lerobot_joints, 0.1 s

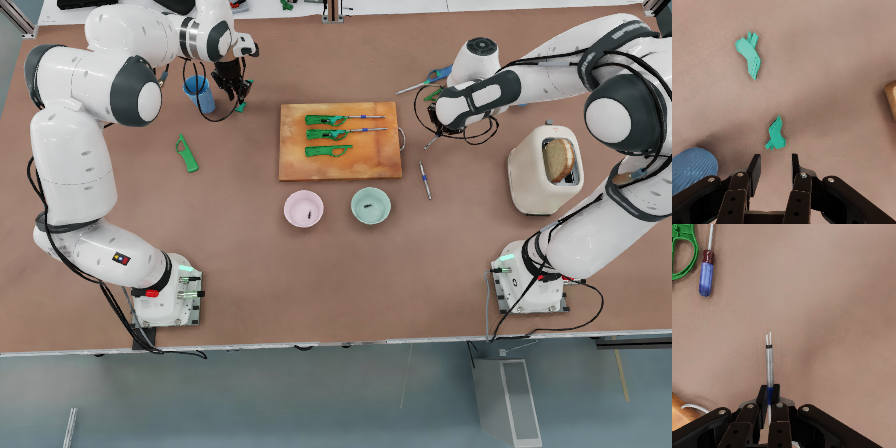R joints 40 10 -13 -143 8 152 65, 425 -319 71, -1 1 -100, -71 -70 0, 9. L joints -26 35 8 -101 -4 126 12, 590 342 62, -14 6 -99, -46 -89 1, 34. Camera -230 25 1098, 33 0 -94, -4 -100 -1
{"right_j1.pos": 39.7, "right_j2.pos": 9.9, "right_j3.pos": -13.3, "right_j4.pos": -142.7, "right_j5.pos": 8.2, "right_j6.pos": 152.5, "right_j7.pos": 65.2, "right_grip.pos": 10, "left_j1.pos": -25.8, "left_j2.pos": 34.9, "left_j3.pos": 7.7, "left_j4.pos": -101.3, "left_j5.pos": -4.0, "left_j6.pos": 126.3, "left_j7.pos": 11.8, "left_grip.pos": 38}

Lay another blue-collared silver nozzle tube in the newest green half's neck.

{"right_j1.pos": 41.0, "right_j2.pos": 9.7, "right_j3.pos": -8.3, "right_j4.pos": -137.6, "right_j5.pos": 3.9, "right_j6.pos": 147.0, "right_j7.pos": 40.7, "right_grip.pos": 0, "left_j1.pos": -25.8, "left_j2.pos": 38.4, "left_j3.pos": 7.6, "left_j4.pos": -97.9, "left_j5.pos": -3.0, "left_j6.pos": 125.9, "left_j7.pos": 13.5, "left_grip.pos": 38}
